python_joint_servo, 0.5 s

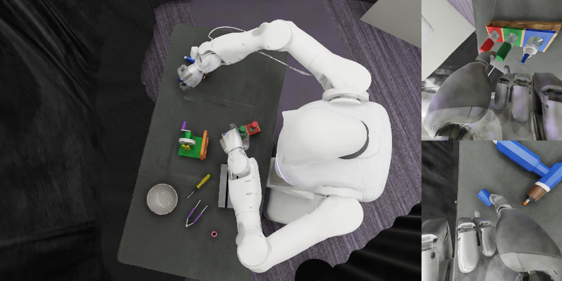R joints 93 -39 -34 54 -146 -25 15, 600 -318 55, 56 -31 -77, -48 -88 0, 44, tips -54 -63 200, -52 -116 198, -28 -72 101, -7 -73 95, 13 -82 86. L joints 90 -38 -22 112 -78 -5 -15, 309 -75 120, -24 -47 -85, 88 -47 1, 35, tips -49 68 196, -48 113 196, -26 75 101, -7 77 96, 12 80 85. Camera 393 244 1402, 3 -20 -98, -99 -14 0
right.servo_j([1.631, -0.686, -0.599, 0.936, -2.550, -0.435, 0.255])
right.gripper.move(0.044)
right.move_thumb(-0.054, -0.063, 0.200)
right.move_index(-0.052, -0.116, 0.198)
right.move_middle(-0.028, -0.072, 0.101)
right.move_ring(-0.007, -0.073, 0.095)
right.move_little(0.013, -0.082, 0.086)
left.servo_j([1.571, -0.664, -0.392, 1.955, -1.369, -0.091, -0.257])
left.gripper.move(0.035)
left.move_thumb(-0.049, 0.068, 0.196)
left.move_index(-0.048, 0.113, 0.196)
left.move_middle(-0.026, 0.075, 0.101)
left.move_ring(-0.007, 0.077, 0.096)
left.move_little(0.012, 0.080, 0.085)

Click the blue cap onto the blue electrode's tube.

right.servo_j([1.602, -0.651, -0.629, 0.888, -2.537, -0.452, 0.220])
right.gripper.move(0.046)
left.gripper.move(0.038)
left.move_thumb(-0.049, 0.069, 0.196)
left.move_index(-0.048, 0.112, 0.196)
